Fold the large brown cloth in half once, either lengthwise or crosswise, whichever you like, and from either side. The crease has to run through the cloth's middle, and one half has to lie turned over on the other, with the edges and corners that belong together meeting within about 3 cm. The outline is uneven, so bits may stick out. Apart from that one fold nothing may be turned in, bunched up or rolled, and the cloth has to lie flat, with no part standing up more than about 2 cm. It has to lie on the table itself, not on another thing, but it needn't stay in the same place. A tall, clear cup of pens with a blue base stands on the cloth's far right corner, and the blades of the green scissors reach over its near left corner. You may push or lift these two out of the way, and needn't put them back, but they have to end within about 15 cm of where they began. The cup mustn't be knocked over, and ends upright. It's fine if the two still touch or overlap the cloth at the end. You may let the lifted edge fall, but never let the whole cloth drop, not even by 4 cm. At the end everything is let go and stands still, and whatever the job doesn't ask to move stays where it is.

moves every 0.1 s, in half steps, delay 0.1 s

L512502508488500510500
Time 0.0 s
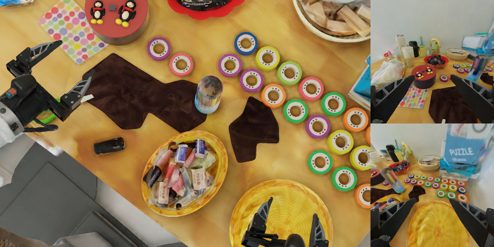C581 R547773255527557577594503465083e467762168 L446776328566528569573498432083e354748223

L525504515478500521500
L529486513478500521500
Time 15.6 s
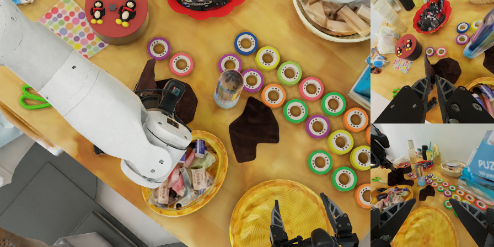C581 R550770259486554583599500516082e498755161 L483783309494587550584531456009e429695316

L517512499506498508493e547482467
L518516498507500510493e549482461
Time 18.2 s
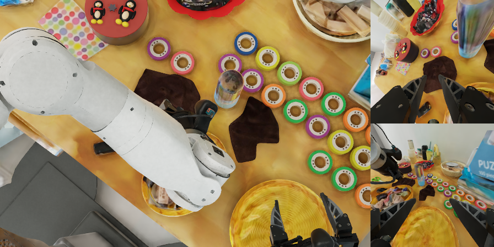C581 R550770259486554583599500516082e498755161 L491789306483580558579546460028e447695302

L476456494491498489522
L467466489482498478522
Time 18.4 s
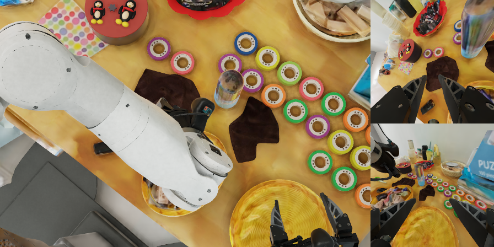C581 R550770259486554583599500516082e498755161 L489785306483581557580545460033e444692304

L460474487479500478533
L463480484482502481523
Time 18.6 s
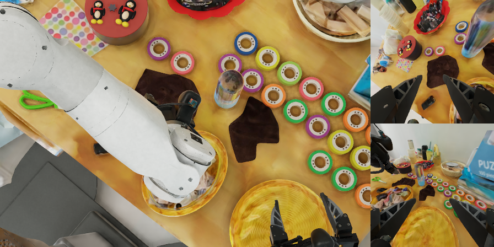C581 R550770259486554583599500516082e498755161 L485782306489585551584535458053e437688310

L468486487487500485512
L483492489491500492500
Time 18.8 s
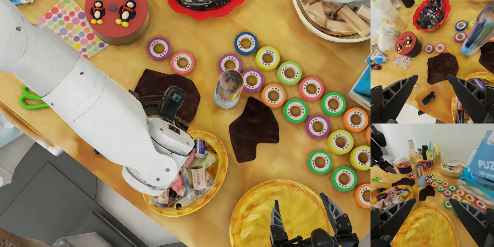C581 R550770259486554583599500516082e498755161 L481780305494589546586528457069e430686314

L487494493493502493513
L486492495494500492513
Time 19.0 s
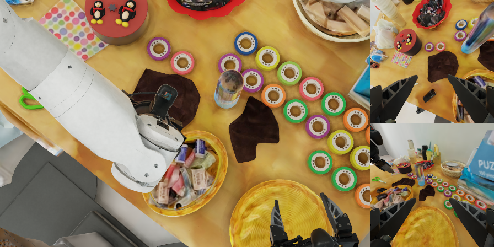C581 R550770259486554583599500516082e498755161 L479780304497590543586524456072e427685316

L486490495494500492508
L488492492494502492500
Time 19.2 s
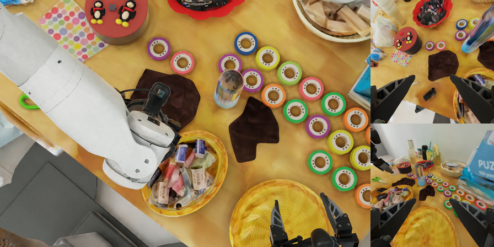C581 R550770259486554583599500516082e498755161 L477779304499591541587521456081e423684318

L488492495495500493500
L488494495495500493500
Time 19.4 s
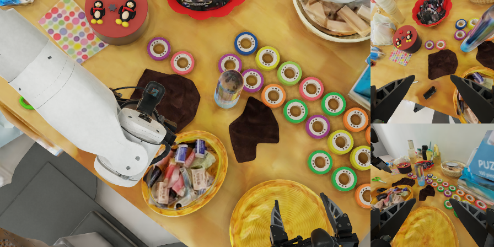C581 R550770259486554583599500516082e498755161 L476779303501592539588518455082e420684319

L490494496494500492500
L493494496496500496500
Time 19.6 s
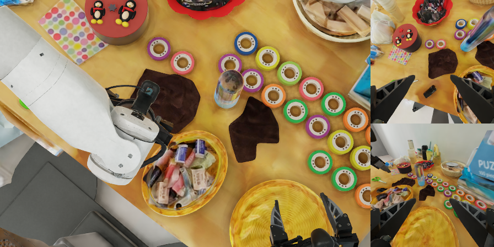C581 R550770259486554583599500516082e498755161 L475778303503593538588515455082e418683320

L500496497
L503496497
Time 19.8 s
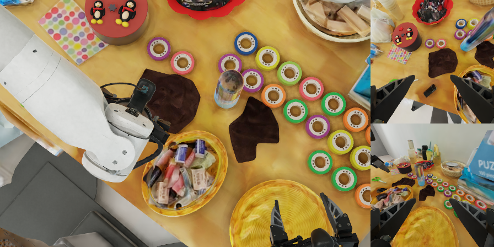C581 R550770259486554583599500516082e498755161 L474778303504593536588514455082e416683320

hold
hold
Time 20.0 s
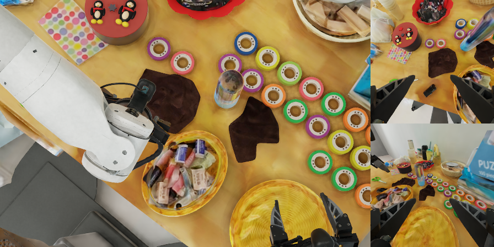C581 R550770259486554583599500516082e498755161 L474778303504593536588514455082e416683320

hold
hold
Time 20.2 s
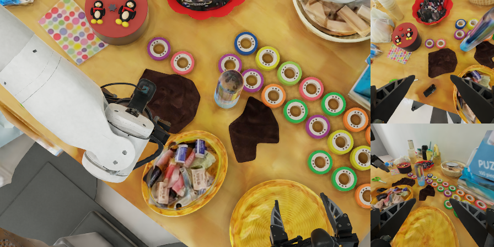C581 R550770259486554583599500516082e498755161 L474778303504593536588514455082e416683320

hold
hold
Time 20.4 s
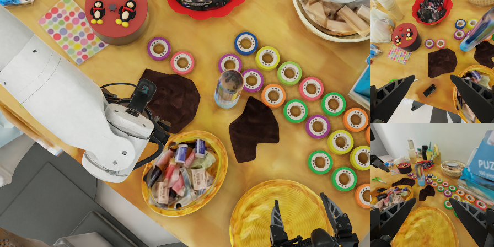C581 R550770259486554583599500516082e498755161 L474778303504593536588514455082e416683320

hold
hold
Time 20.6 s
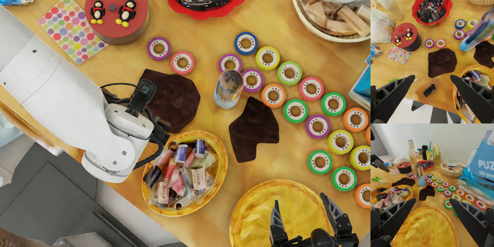C581 R550770259486554583599500516082e498755161 L474777302504593536588514455082e416683320

hold
hold
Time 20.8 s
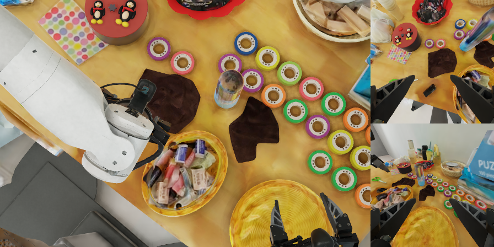C581 R550770259486554583599500516082e498755161 L474777302504593536588514455082e416683320

hold
hold
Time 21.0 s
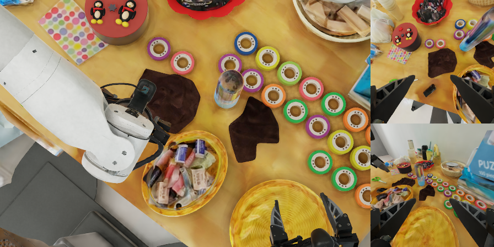C581 R550770259486554583599500516082e498755161 L474777302504593536588514455082e416683320

done
